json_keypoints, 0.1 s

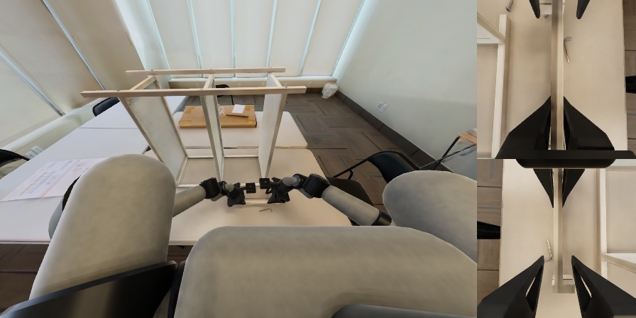R 378 -79 100, 0 47 -88, 100 3 2, 46. L 377 39 60, 1 -51 -86, -100 -2 0, 16. Base. Camera 65 60 678, 70 1 -71, 0 -100 0
{"right": {"points": [377.3, -135.3, 206.2, 344.9, -80.2, 99.4, 410.7, -78.5, 100.7]}, "left": {"points": [375.6, 100.7, 163.1, 358.9, 39.0, 60.0, 394.8, 39.8, 60.0]}, "base": [0.0, 0.0, 0.000]}

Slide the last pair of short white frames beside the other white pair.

{"right": {"points": [372.3, -105.5, 214.8, 341.5, -69.5, 99.7, 406.1, -58.6, 104.6]}, "left": {"points": [365.1, 137.5, 163.7, 362.3, 74.2, 61.3, 382.6, 76.4, 61.4]}, "base": [0.0, -0.1, -0.001]}
